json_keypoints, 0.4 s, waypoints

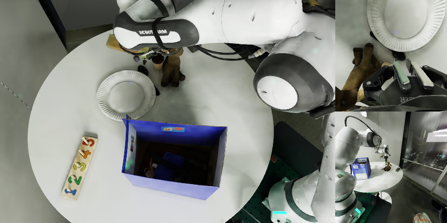R 714 75 83, 0 0 -100, 87 49 0, 28. Camera 210 384 805, 34 -30 -89, -66 -76 1
{"arm": {"points": [714.3, 75.2, 202.8, 692.9, 63.6, 82.9, 734.8, 86.9, 82.8]}}

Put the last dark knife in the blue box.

{"arm": {"points": [716.0, 77.1, 193.2, 693.8, 65.3, 73.4, 735.3, 88.3, 72.9]}}
